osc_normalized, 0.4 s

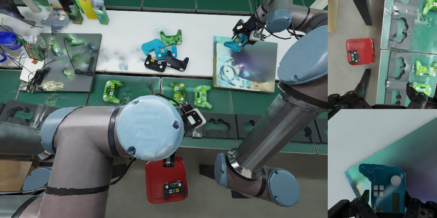R 729 -431 110, 10 12 -99, -61 -78 -16, 72. L 146 -25 288, 8 -14 -99, 100 2 8, 88. Camera 85 0 757, 33 0 -94, 0 -100 0

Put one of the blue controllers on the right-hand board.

[0.000, 0.000, 0.000, 0.000, 0.000, 0.000, 0.28, 0.566, -0.366, -0.026, 0.175, -0.001, -0.079, -1.00]
